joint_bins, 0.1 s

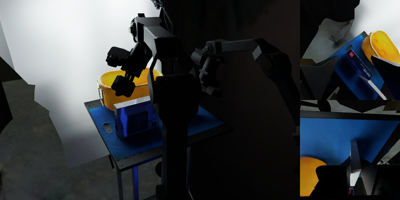R joints 5 133 117 -72 -23 93, 453 -141 73, 0 39 -92, -100 -4 -1, 13. L joints -16 98 97 -59 -22 -63, 419 197 237, 55 23 -80, 71 -64 30, 86. Camera -239 433 556, 78 -40 -48, -46 -89 0

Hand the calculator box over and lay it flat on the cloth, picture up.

128 128 128 128 128 128 0 127 135 134 124 127 115 254
